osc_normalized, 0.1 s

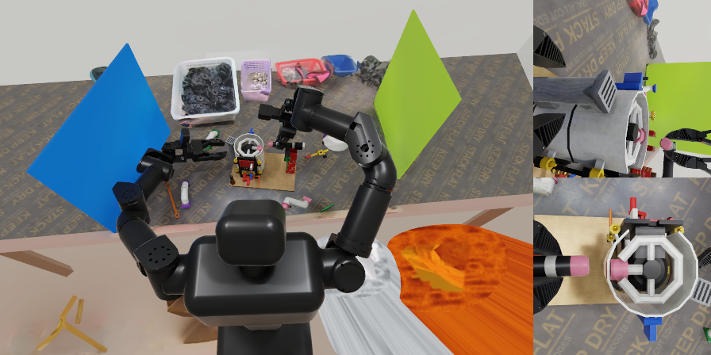R 536 -94 200, 3 25 -97, 99 -13 0, 22. L 595 144 97, 22 -94 -25, -97 -23 1, 50. Camera -167 -34 1178, 49 0 -87, -3 -100 -1

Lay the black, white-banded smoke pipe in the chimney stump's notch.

[0.004, 0.011, -0.017, 0.000, 0.000, 0.000, 1.00, 0.000, 0.000, 0.000, 0.000, 0.000, 0.000, -0.05]
